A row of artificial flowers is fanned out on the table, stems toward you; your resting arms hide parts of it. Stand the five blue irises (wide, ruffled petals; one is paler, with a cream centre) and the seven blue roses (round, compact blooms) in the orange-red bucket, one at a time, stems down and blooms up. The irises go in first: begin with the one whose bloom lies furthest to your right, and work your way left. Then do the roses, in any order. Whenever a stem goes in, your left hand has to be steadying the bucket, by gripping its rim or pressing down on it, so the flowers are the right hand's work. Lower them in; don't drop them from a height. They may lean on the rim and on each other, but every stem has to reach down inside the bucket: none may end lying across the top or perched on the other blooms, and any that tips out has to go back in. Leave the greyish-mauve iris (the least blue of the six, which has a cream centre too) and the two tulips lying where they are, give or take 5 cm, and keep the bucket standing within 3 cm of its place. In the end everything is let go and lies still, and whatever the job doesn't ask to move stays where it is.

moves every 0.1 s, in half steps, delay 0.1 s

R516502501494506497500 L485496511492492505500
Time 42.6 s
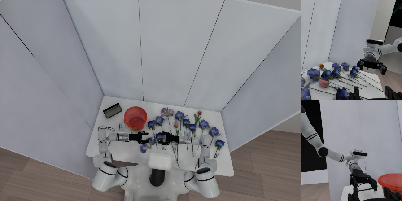C558 R522786345400503509509510599063e591758293 L503793347599514504507475403062e437756300

R530504499487512493500 L470490521485484509500
R554510497479522488494 L452486530479474516500
R566512498472528482494 L445484537475468518500
R576516497470534481492 L439484541476466520500
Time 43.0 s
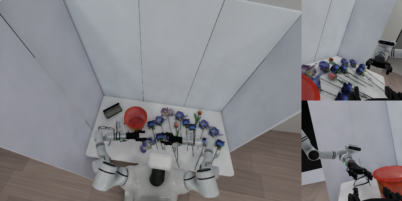C558 R530787345402511518520521596060e593760284 L496790352596523515523463410062e436758293

R578516497468534479495 L439484539474466520500
R580516497466534479493 L437486540474466520500e470494475
R578514497468534479495e528488431 L435488542474468520500e461488485
R574514498468534477494e529484439 L433490542474468522500
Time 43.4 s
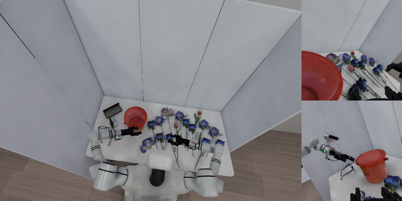C558 R544789345412531535545538581052e596761268 L484787360586540531549450429062e433759287

R574514496468534477500 L435492542474468522500
R572514496468532477494 L437494540474470522495
R572514496468532477500 L435496542474470522495
R570510498470532477494 L437498542474470522494
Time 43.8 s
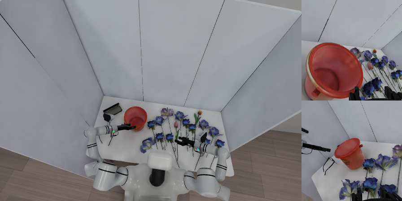C558 R558791344428554544569547556046e602758260 L471785369571559539571445455059e427755290

R570510498470532477500 L437500540474470522500
R570510498468532477495 L437502540474470522494
R568508498468530477500 L437504542472468523495
R568506498468530477494 L439504539474470522494
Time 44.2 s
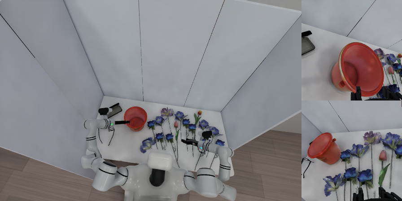C558 R572793343448574543586545525040e608754261 L459786377551577539585450485053e422748300

R568508496468530477495 L441502537476472522500
R570506498470528477494 L454502528479478516500
R570506498468528477500 L468500523485486511500
R572506498468530477494 L483500512493494507500
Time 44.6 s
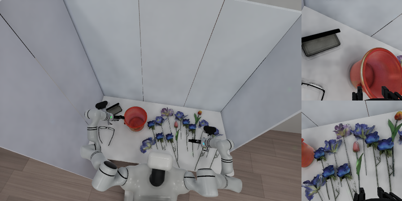C558 R586795342470590532594534493034e616748271 L448787383535588533591461509048e421740311

R574504498468530477495 L494498505
R578504497468530479493
R580502499468530479495
R566502500474524482495
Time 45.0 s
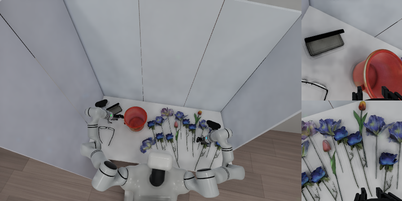C558 R602797341489598514593515465027e619740284 L447787384533589531592463511048e422738313

R552500501479518486500e512456541
R536500501485512491500e514462525
R527494506493508493500
R510498503498504496500
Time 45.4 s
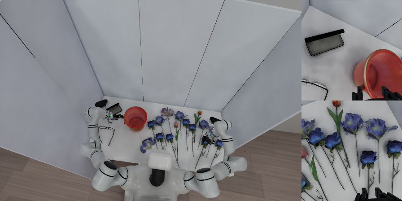C558 R611798340499600500588501453024e621733292 L447787384532589531592463511048e422738313

R504498502
hold
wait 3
R525514512506500497500 L503512508
R548530522512500495500 L506526518
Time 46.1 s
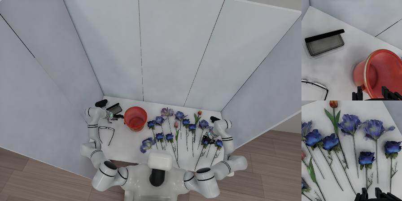C558 R613798341500600501588500453024e621733292 L447788384532589531592463511048e422738313

R577548531517500490500 L512540523502498498500
R592556538523498488500 L516546527
R590568536523500488500 L518546523
R581576533521500488500 L518540519
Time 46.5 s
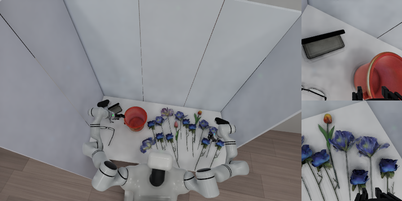C558 R629807349507599515589500454024e622735286 L449795389532589532592463512048e425740314

R554570523515500493500 L515536515
R531558513510500495500 L515534511
R510532505 L513528511
R500512500 L513526509
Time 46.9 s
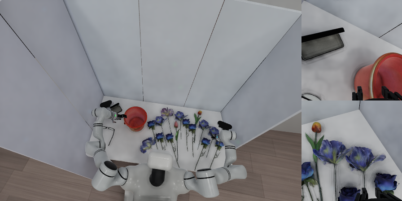C558 R639819353513596524589499455024e621740282 L451802392532589532592462512048e427741315

L508516505500500500460
L506506499500500500460
L502500500500500500466
L502502500500500498480
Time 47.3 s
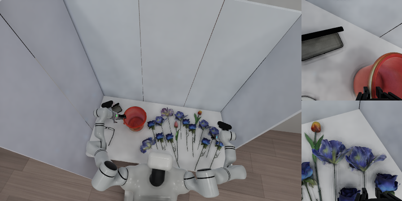C558 R639820353513596524589499455024e620740281 L452804393532589533592463512021e429741315

L502502500500500498480
L502502498500500498480
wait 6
R507516513
R514530527
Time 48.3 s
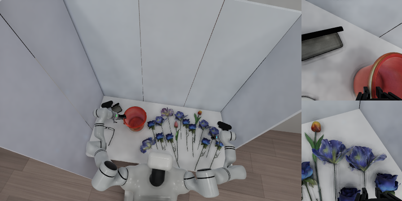C558 R640821353513596524589499455024e620741282 L452805393533589533592462512021e429741315

R511548539
R512560543502500502500
R505558534
R500548526
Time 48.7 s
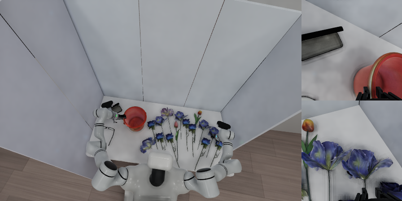C558 R644832359513596524589499455024e616741290 L452805393533589533592462512021e429741315

R496538520
R497532516
R497514514502500502476
R495500510502500502476
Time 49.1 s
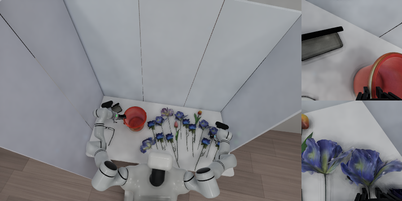C558 R644839361513596524589500455019e612742296 L452805393533589533592462512021e429741315

R499496506502500500487
hold
hold
hold
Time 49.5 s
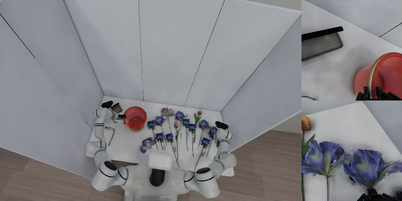C558 R644839363512596525589500455001e612742297 L452805393533589533592462512021e429741315

R500474500
R500448500
R508412497
R509390493
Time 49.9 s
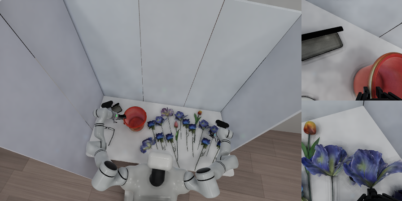C558 R642832363512596525589501455001e615740294 L452805393533589533592462512021e429741315

R512392497
R512408495
R508450495
R506482497
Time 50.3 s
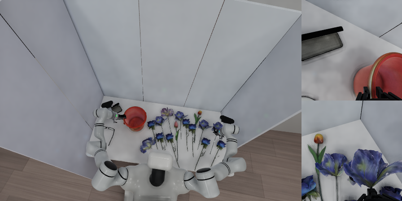C558 R643813363512596525589501455001e621735291 L452805393533589533592462512021e429741315

hold
hold
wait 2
R497498506500498500499e500498504
R478496526504492502499e497498508
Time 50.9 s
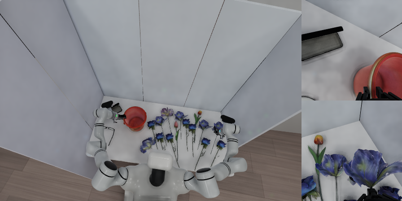C558 R643812362512596525589500455001e621734291 L452805393533589533592462512021e429741315

R451490558512484505499e493498515
R419482587519476508499e492498521
R389476606523468510499e486496529
R360466619529462512499e483496534
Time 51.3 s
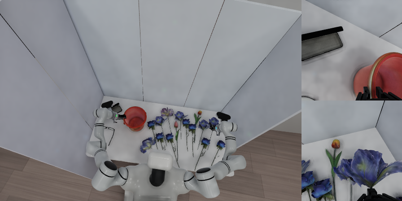C558 R632810374505594534594507467001e620733294 L452805393533589533592462512021e429741315

R330454625533458513499e479494538
R304440624536454517499e476492544
R281424615538450521499e472488549
R262410599540452523499e468486551
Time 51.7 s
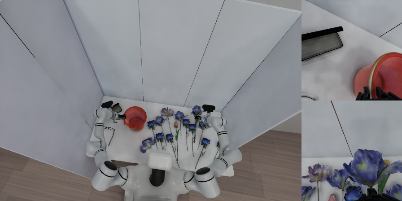C558 R597800398482583553598521500001e616732302 L452805393533589533592462512021e429741315

R248398580540452525499e462484551
R242388557540452527499e459480554
R246380530539456529499e457478554
R252376506535460529499e452474552
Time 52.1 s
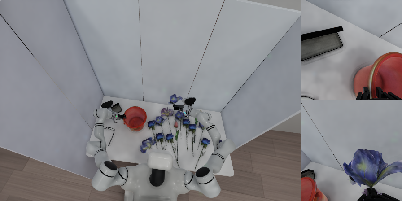C558 R547780413450560562586531540001e609728312 L452805393533589533592462512021e429741315

R266378486532464527499e448472551
R285384471531470527499e444470547
R306396461524474526499e444468543
R329408455522480522500e439464539
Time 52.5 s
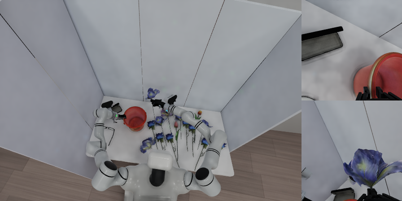C558 R502757409426535557567534566001e599723321 L452805393533589533592462512021e429741315

R353422455518486521500e441464535
R376442457515492515500e440464529
R401460465509498511500e438460527
R419474469512502503500e440458521
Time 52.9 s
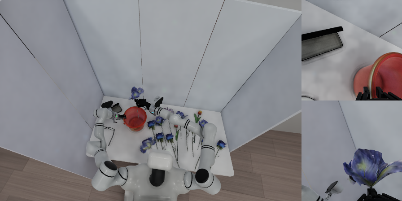C558 R475744401418519555558533575001e587716328 L452805393533589533592462512021e429741315

R438486479516504497500e441462517
R457500488510510497500e443466513
R474506496513512493500e447466509
R486512499513512489500e448468505
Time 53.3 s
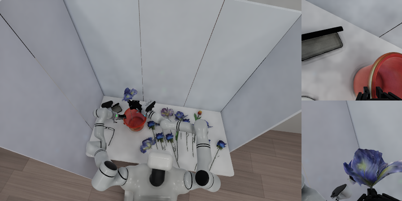C558 R465743398422516560562525574001e576708331 L452805393533589533592462512021e429741315

R497512506513514487500e454470502
R505512510511514487500e458474500
R511510509511514487500e464478499
R513508509511512487500e470482497
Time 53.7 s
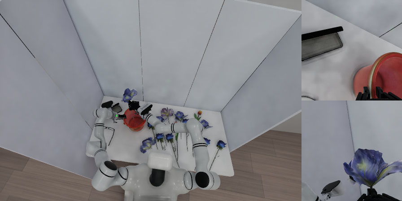C558 R466746400430517570572512569001e567703332 L452805393533589533592462512021e429741315

R511506507509510489500e474484498
R508502505507506491500e482488498
R504500502506502495500e490492499
Re494498499
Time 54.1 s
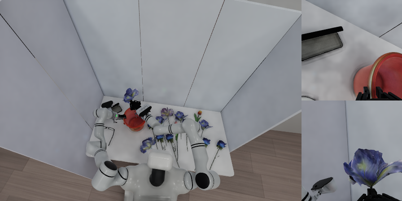C558 R469748402436518575577504564001e563700331 L452805393533589533592462512021e429741315

R498498498
R496498496
R496498496
R496498496
R496500498
hold
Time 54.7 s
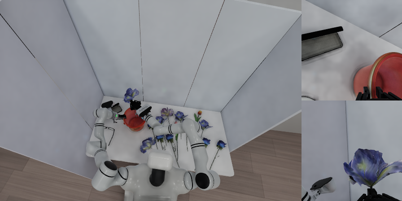C558 R469748402436518575577503564001e562700331 L452805393533589533592462512021e429741315

hold
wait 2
R494524505
R491548509498502498500
R496582502494502495500
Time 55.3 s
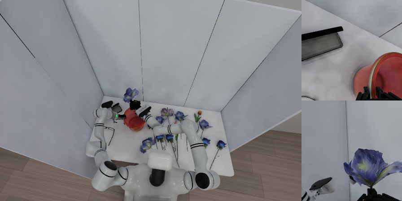C558 R468750403437517576577502564001e562703331 L452805393533589533592462512021e429741315

R500594498494500495500e505584494
R505602494492500495500e515592491
R513606491488504497500
R511598489490502495500
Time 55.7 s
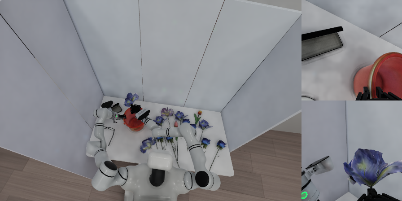C558 R469767404438522575578502563001e561717330 L452805393533589533592462512021e429741315

R509596489492502495500
R509592491492502495500e502574472
R507592485492500495500e503576468
R511580489492502497500
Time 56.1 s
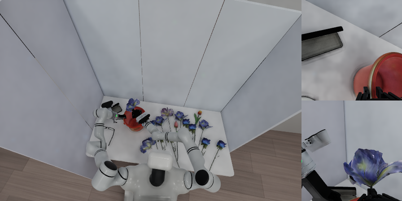C558 R471785402440528575578502562001e560729325 L452805393533589533592462512021e429741315

R505562490494502499500
R501546494496500498500
R503542494496500496500e498536476
R502524496e505528484
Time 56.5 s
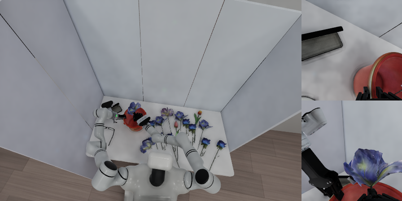C558 R472796401441532574579502561000e558736321 L452805393533589533592462512021e429741315

R503514494
R502504498
hold
R504502502
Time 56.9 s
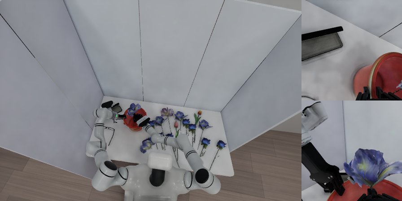C558 R472799401441533574579502561000e558739319 L452805393533589533592462511021e429741315

hold
hold
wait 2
R500500500500500500540
R502500500500500500540
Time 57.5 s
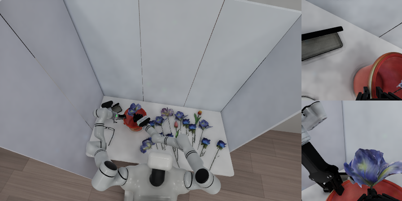C558 R472799401442533574579503561005e559740319 L452805393533589533592462511021e429741315

R502500500500500500531
R504500500500500500511
R504500498e509512493
R504500498e511514493
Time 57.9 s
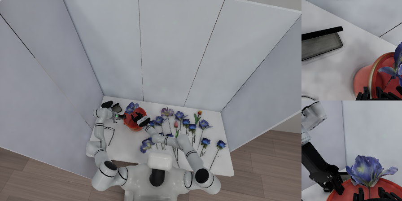C558 R472799400442533574579503561039e560740319 L452805393533589533592462511021e429741315

R520508474494500499500
R532512449492498495500
R545504462492502495500
R544492476496504496500
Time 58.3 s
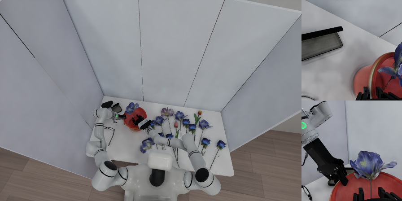C558 R475800393441537572578503562039e567740320 L452805393533589533592462511021e429741315

R539454483500500498500e559478513
R543424486e570462518
R570406496498506500500
R590406496496508498500
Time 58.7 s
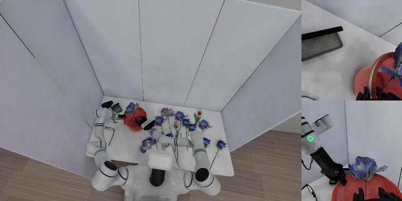C558 R483789388441539571578503563039e579734323 L452805393533589533592462511021e429741315

R614426496492514497495
R632452494488520497495
R640488490484524495495e586452476
R642508490481526494500
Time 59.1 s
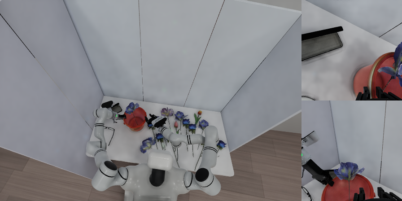C558 R505777385449545573584507554035e596719324 L452805393533589533592462511021e429741315

R639526484477526494500
R637532484478526496500
R635542484478528496500e560480457
R631548483478528496500e554484455
